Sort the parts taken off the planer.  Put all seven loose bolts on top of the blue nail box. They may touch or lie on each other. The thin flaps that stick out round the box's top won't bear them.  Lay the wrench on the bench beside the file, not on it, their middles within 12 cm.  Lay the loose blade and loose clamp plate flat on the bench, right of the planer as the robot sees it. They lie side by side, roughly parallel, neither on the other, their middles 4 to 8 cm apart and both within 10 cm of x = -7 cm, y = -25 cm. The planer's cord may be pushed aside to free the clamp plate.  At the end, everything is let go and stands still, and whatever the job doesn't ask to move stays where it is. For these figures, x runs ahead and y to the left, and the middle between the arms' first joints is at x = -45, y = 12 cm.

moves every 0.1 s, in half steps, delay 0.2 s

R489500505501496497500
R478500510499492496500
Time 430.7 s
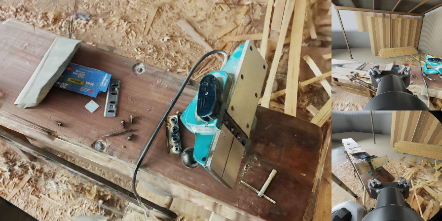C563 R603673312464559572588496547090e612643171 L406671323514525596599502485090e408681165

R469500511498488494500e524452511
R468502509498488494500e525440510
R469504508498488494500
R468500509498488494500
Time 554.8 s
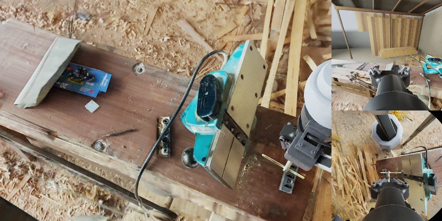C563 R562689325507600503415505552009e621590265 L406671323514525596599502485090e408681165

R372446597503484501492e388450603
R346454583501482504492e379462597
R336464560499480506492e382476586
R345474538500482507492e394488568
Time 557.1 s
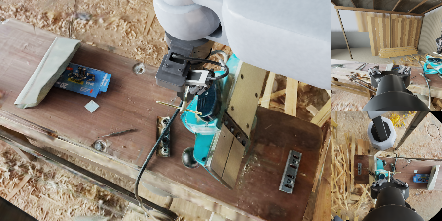C563 R510676347502600503404501529009e579580298 L406671323514525596599502485090e408681165

R406602598507484500492e412604577
R389632593505482504492e399634576
R383656573501484504492e394654561
R386666544498488504492e392660540
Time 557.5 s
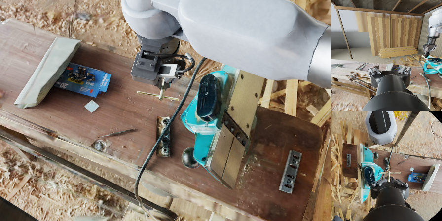C563 R493695365503599510401501516009e564598308 L406671323514525596599502485090e408681165

R401658517496492505492e406650517
R428630497493496504492e429620501
R461582495494500502492e456574495
R487532502e482530498
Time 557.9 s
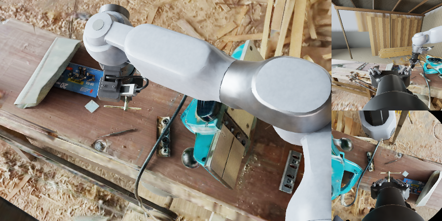C563 R472727369500600507400499506009e547623315 L406671323514525596599502485090e408681165

R498504508
R504498509
R503500508
R502500506
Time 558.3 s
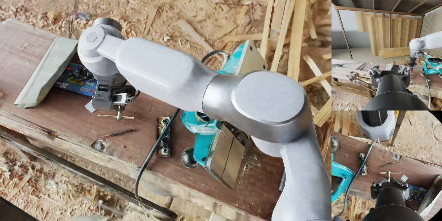C563 R470731368500600506400499506009e542630314 L406671323514525596599502485090e408681165

R502500506
R502500506
R502500506
hold
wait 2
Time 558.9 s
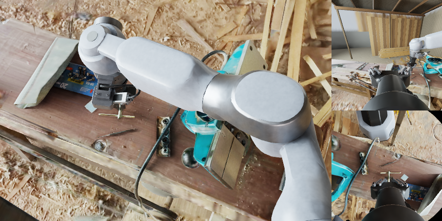C563 R470731369500600506400499507009e542631314 L406671323514525596599502485090e408681165

hold
R500506500
R500514500497500499492
R502514499
R503512501496502498492e483502499
R503512501497500495492e486520497
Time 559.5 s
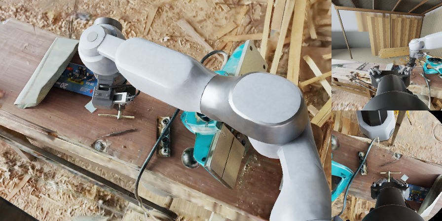C563 R470733369500600505400499507009e541632314 L406671323514525596599502485090e408681165

R501508502
R496504493497502502515e500504500
R499498498498502501515e499484503
R504486502500500500512
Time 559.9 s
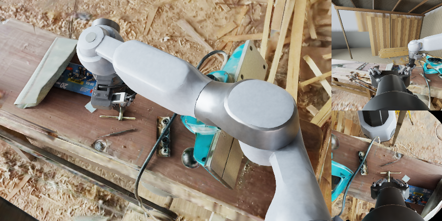C563 R470734369501600503400501507011e540635313 L406671323514525596599502485090e408681165

R502476499e502464503
R501470497e502454506
R503474501
R499490496
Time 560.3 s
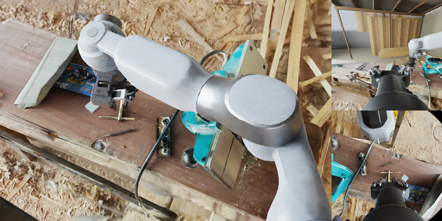C563 R470730370501600503400501508022e540632314 L406671323514525596599502485090e408681165

R501498494
R501500494
R501500494
R499500496
R499500496
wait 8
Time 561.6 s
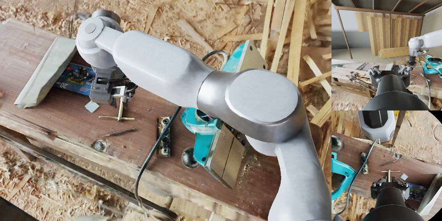C563 R470729369501600503400501507022e541629314 L406671323514525596599502485090e408681165

R511502495500500500506
R522502490497498499506
R529504490496496501505
R528504491e521480503
R516502495e508476502
R521500496499498498513
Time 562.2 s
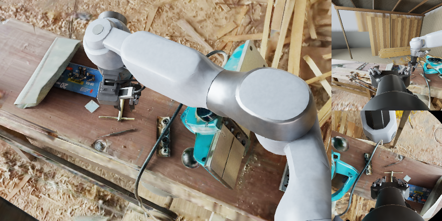C563 R475730367500600501400500505028e545628315 L406671323514525596599502485090e408681165

R523502492494496499513
R529504490494496499509
R528504491
R518502495
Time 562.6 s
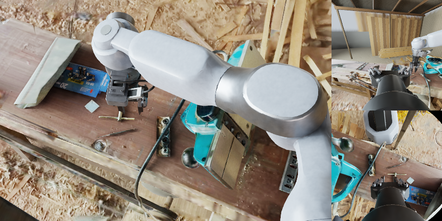C563 R479730365501600499400501503040e548625315 L406671323514525596599502485090e408681165

R517502496498498501507e510484501
R522502493496496501507e514482500
R533502492
R529502490496498501500
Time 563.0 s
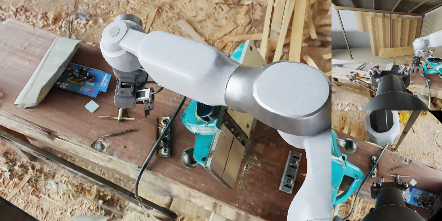C563 R483730363501600496400501501046e551624315 L406671323514525596599502485090e408681165

R517502493
R514502496
R516502492
R523502495500498500500
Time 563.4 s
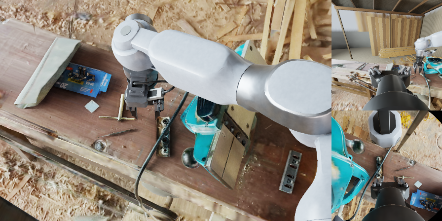C563 R487731361501600494400501500047e555623315 L406671323514525596599502485090e408681165

R518500495
R516500495
R514502496498500501500
R513502498
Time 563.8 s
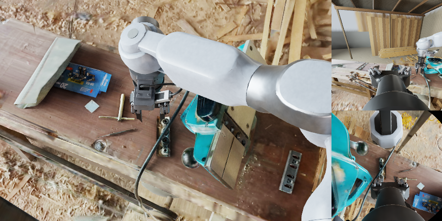C563 R491731360501600494400501499047e558622314 L406671323514525596599502485090e408681165

R511502498e504490499
R510502493e504490499
R512500497
R511500498
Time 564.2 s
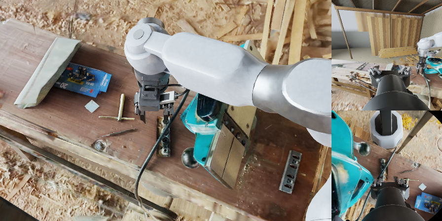C563 R493731359501600493400501499047e560621314 L406671323514525596599502485090e408681165

R511500498
R511500498
R511502498
R511502498
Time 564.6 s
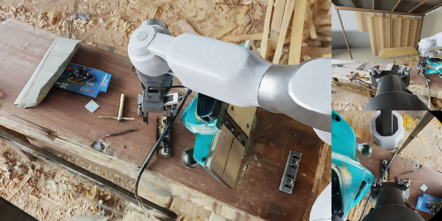C563 R495731358500600493400500499047e562620314 L406671323514525596599502485090e408681165

R512502499
R513500498
R513500498
R512502499
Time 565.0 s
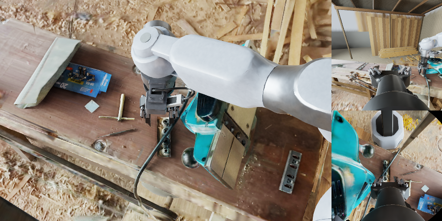C563 R497731357500600493400500499047e564620314 L406671323514525596599502485090e408681165

R507502500
R506502501
R504500502
R504500502
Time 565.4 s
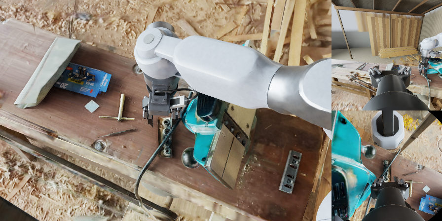C563 R498731357500600493400500499047e565619313 L406671323514525596599502485090e408681165

R504502502
R504502502
R504502502
R504502502
R504502502
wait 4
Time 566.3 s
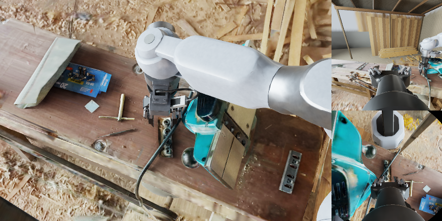C563 R498731357501600493400501499047e565619313 L406671323514525596599502485090e408681165

R504502499499494498500
R506504498499490498500
R506510501
R504516502
R504518502
R504516502
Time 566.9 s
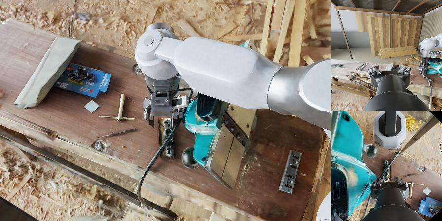C563 R498733356501600493400501495047e565620313 L406671323514525596599502485090e408681165

R505510504502500499460
R507506503502500499460
R502502499500502500466
R502502499500502500468
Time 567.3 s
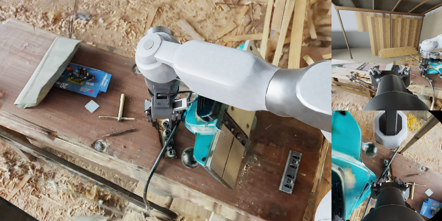C563 R499734357501600494400501494033e565621314 L406671323514525596599502485090e408681165

R502502499500500500468
R501502497498500501468
R499502510
R495500522
R495500532
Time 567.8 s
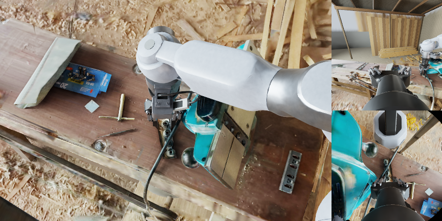C563 R499734357501600493400501494033e564621314 L406671323514525596599502485090e408681165

R496500534
R495500522
R493498522500508500490
R492498527500516500490
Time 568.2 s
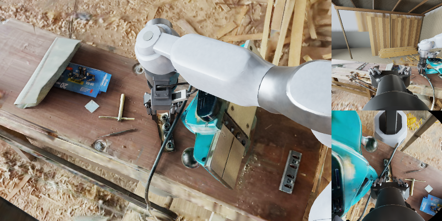C563 R498734362502600493400501494033e561622314 L406671323514525596599502485090e408681165

R490498533500518500490
R492496534500518500490
R494496523501512502490
R494494523501512502490
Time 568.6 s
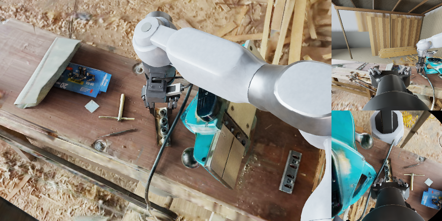C563 R496734367501600493400502505033e557624315 L406671323514525596599502485090e408681165

R490492525501514502490
R487490528501516502490
R489490527501514502490
R492492520501510502490
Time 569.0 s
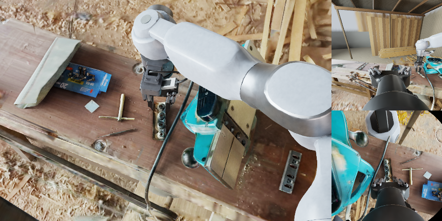C563 R495734371501600493401501513033e554625315 L406671323514525596599502485090e408681165

R494482513500508500490
R495472511500508500490
R493466514501508502490
R493464514501508502490
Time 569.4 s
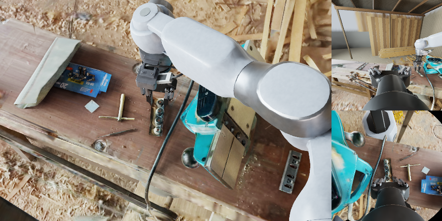C563 R495731373501600492402502519033e552625315 L406671323514525596599502485090e408681165

R493464514501510502490
R492464513501510502490e493472500
R493472512501506502490e493476500
R501484512
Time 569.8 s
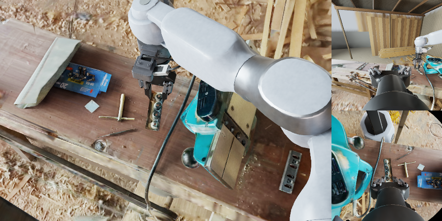C563 R493725374499600492403501525033e551623315 L406671323514525596599502485090e408681165

R500494507
R499494506
R499494506
R498494504
R499494506
R498496504
R498496504
R498496504
R498496504
R498498501
hold
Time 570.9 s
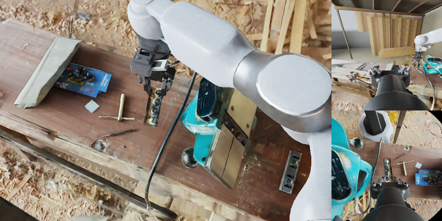C563 R494724375500600493403501526033e551619315 L406671323514525596599502485090e408681165

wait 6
R504486502e504488499
R516456506502500499490e515462497
R537416509505500497490e529426493
R557382506507500496490e542396484
R573362495504500495490e551378471
R582354479501502494490e554370455
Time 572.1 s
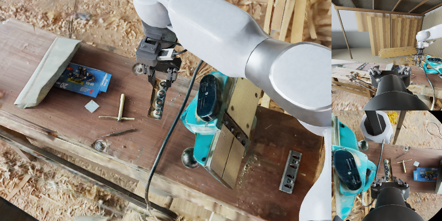C563 R500708377500600495404501527033e556606312 L406671323514525596599502485090e408681165

R587356464501506494490e557370441
R585366451501508497490e559378430
R578384441498508501490e556394425
R566406440497508502490e548416428
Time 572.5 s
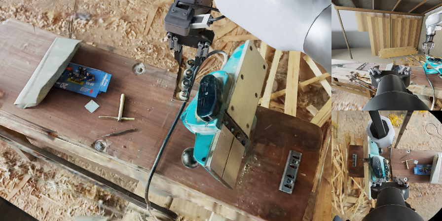C563 R516678370501600495405502532033e567582302 L406671323514525596599502485090e408681165

R550434448497508499490e535440444
R530464466497504499490e520466465
R513490484e507488486
R506502494
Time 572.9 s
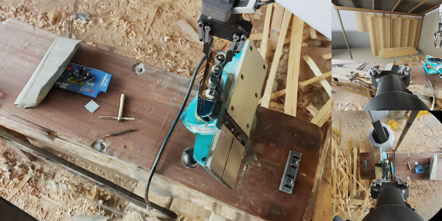C563 R526662361498600494407501537033e575568291 L406671323514525596599502485090e408681165

R501502494
R501502497
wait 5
R516516499500502500490e512504499
R557558499501508497490e538518499
R607612492499514496490e568538498
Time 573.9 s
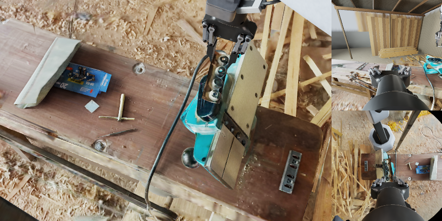C563 R527663360498600494407501537033e579569290 L406671323514525596599502485090e408681165

R638658469498516497490e591554493
R644680443496516498490e602564483
R628684415496512501490e599568475
R601666402497506502490e587564469
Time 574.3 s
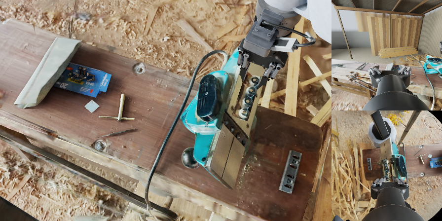C563 R554692357500600496412502548033e593577288 L406671323514525596599502485090e408681165

R565628407495502503490e567552470
R531576434e540532481
R508530473e516512492
R499506496
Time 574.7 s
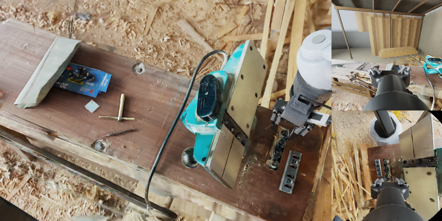C563 R570719341499600493414502550033e607587284 L406671323514525596599502485090e408681165

R498500501
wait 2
R497512502
R494524502
R496528501
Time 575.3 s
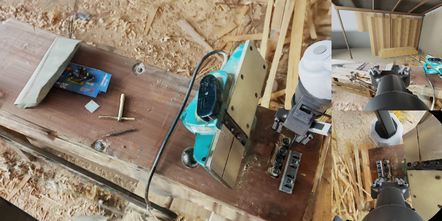C563 R569720340498600493414502550033e608589284 L406671323514525596599502485090e408681165

R497526507
R501524509
R503524508
R503522508
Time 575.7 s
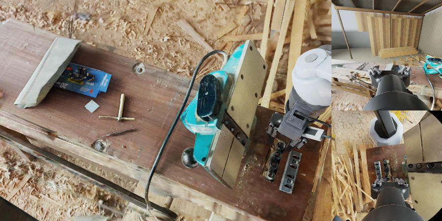C563 R568726339498600493413502550033e606592286 L406671323514525596599502485090e408681165

R502520511
R502518511
R504516509
R503516508
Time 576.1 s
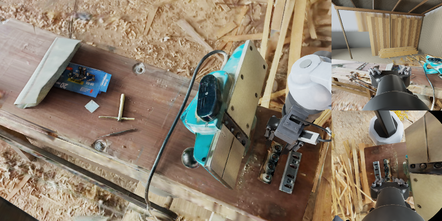C563 R568730340498600493413502550033e605594288 L406671323514525596599502485090e408681165

R503514508
R504512507
R506508508
R504502509503500501514
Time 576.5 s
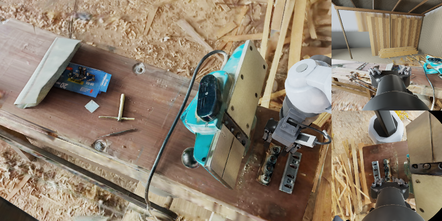C563 R567734339498600493413502550033e605595290 L406671323514525596599502485090e408681165

R504498509503500501514
R504486507500500500512
R504474507500500500505
R503468508
